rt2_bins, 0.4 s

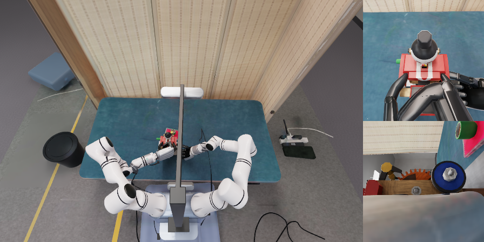R 393 18 131, 68 73 1, 0 1 -100, 47, tips -27 90 128, -43 127 148, -35 73 84, -48 74 69, -61 80 56. L 365 70 234, 69 -3 -72, -5 -100 0, 61, tips 32 82 125, 52 136 140, 44 73 82, 57 75 69, 70 80 55. Camera -156 -2 1303, 54 -1 -84, -1 -100 1

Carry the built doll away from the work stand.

0 128 128 128 128 128 128 255 128 128 128 128 128 128 128 128 128 128 128 128 128 128 128 137 128 128 128 128 128 216 128 128 128 128 128 128 128 128 128 128 128 128 128 128 128
